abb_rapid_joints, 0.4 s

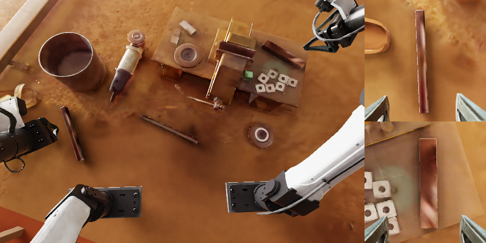R joints -29 130 123 -77 -24 -79, 438 -394 235, 28 31 -91, 78 -63 3, 65. L joints 46 66 35 -35 9 20, 194 390 170, 39 17 -91, 40 -92 0, 60. Camera 82 11 650, 27 -2 -96, -4 -100 1
T_ROB_R: MoveAbsJ [-28.6,129.6,123.1,-77.2,-23.9,-78.9], vmax, fine, tool0;
T_ROB_R: g_MoveTo 65.1;
T_ROB_L: MoveAbsJ [45.9,66.5,34.7,-34.7,9.1,20.2], vmax, fine, tool0;
T_ROB_L: g_MoveTo 60.0;

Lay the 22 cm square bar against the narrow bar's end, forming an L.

T_ROB_R: MoveAbsJ [-29.3,134.7,129.5,-80.5,-25.1,-79.6], vmax, fine, tool0;
T_ROB_R: g_MoveTo 66.1;
T_ROB_L: g_MoveTo 59.7;
